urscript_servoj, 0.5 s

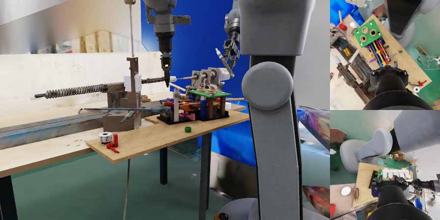R joints -97 -55 4 133 -31 13 36, 182 -162 225, -3 69 -72, 27 70 66, 48. L joints -20 -47 66 -115 9 9 76, 349 76 164, -1 -10 -99, -44 89 -9, 0. Camera -71 926 307, 44 -86 -25, -89 -45 0
servoj([-1.7010, -0.9649, 0.0637, 2.3289, -0.5469, 0.2275, 0.6359]) # right
rq_move(137) # right
servoj([-0.3448, -0.8187, 1.1484, -2.0059, 0.1585, 0.1617, 1.3237]) # left
rq_move(255) # left

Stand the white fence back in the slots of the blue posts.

servoj([-1.6755, -1.0593, 0.2561, 2.3504, -0.6530, 0.1164, 0.5118]) # right
rq_move(249) # right
